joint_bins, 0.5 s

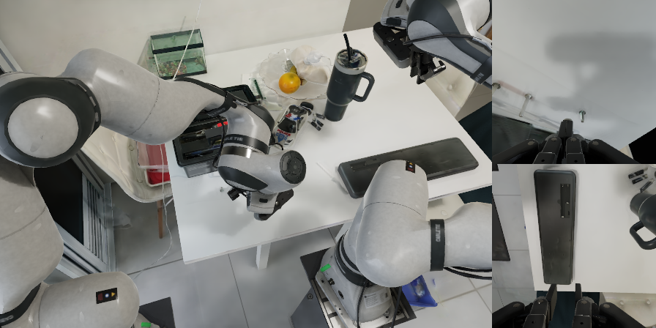R joints 50 -70 -46 -137 -63 73 -75, 316 -554 383, 0 -34 -94, 100 0 0, 25. L joints -1 31 -63 -134 74 118 37, 310 -81 79, 45 22 -87, -44 90 0, 4. Camera -170 38 934, 53 -16 -83, -29 -96 0

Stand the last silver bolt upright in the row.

128 128 128 128 128 128 128 71 87 142 161 128 181 101 104 0
